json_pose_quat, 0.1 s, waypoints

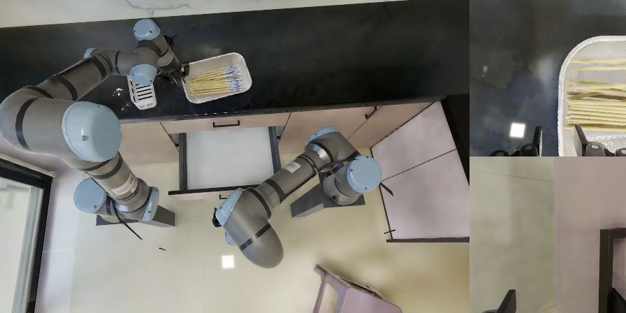R 19 0 -381, 59 0 -81, 81 -1 59, 87. L 480 176 101, 3 -15 -99, 19 -97 15, 35. Camera -187 -16 1095, 30 -1 -95, -8 -100 -1
{"right": {"position": [0.019, 0.000, -0.381], "rotation": [0.219, 0.675, 0.670, 0.218], "gripper": 0.087}, "left": {"position": [0.480, 0.176, 0.101], "rotation": [0.076, 0.993, 0.095, 0.010], "gripper": 0.035}}

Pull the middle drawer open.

{"right": {"position": [0.001, 0.001, -0.379], "rotation": [0.217, 0.677, 0.669, 0.217], "gripper": 0.088}, "left": {"rotation": [0.073, 0.993, 0.095, 0.008]}}
